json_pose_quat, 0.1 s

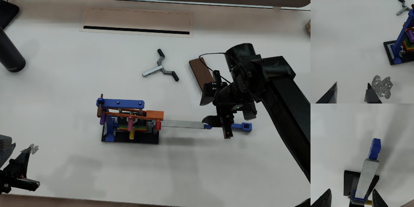R 438 -115 104, 4 40 -92, -98 -14 -10, 44. L 287 286 209, 80 -14 -58, -18 -98 0, 32. Camera 149 0 765, 42 2 -91, 5 -100 0
{"right": {"position": [0.438, -0.115, 0.104], "rotation": [0.168, -0.747, 0.633, 0.118], "gripper": 0.044}, "left": {"position": [0.287, 0.286, 0.209], "rotation": [0.040, 0.884, -0.080, 0.459], "gripper": 0.032}}

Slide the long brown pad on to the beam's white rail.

{"right": {"position": [0.472, -0.120, 0.099], "rotation": [0.199, -0.841, 0.502, 0.026], "gripper": 0.070}, "left": {"position": [0.287, 0.286, 0.210], "gripper": 0.033}}
